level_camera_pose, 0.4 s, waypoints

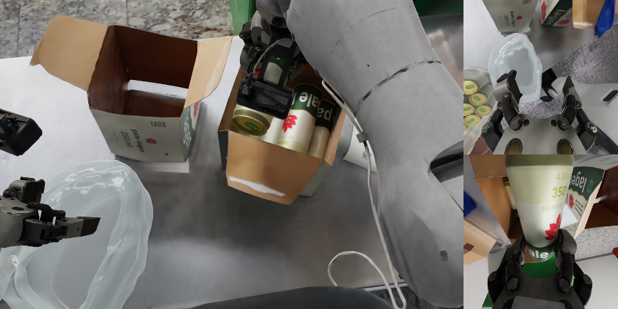R 61 608 370, -3 100 0, -94 -3 35, 58. L -213 580 138, 45 84 29, 86 -34 -37, 87. Camera 912, 0 94 35, 100 0 0
R515652342497600500406497535058 L447645284545584529586466463087

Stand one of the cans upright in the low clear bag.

R500642331484599493411489544032 L451645285545584529586466463086
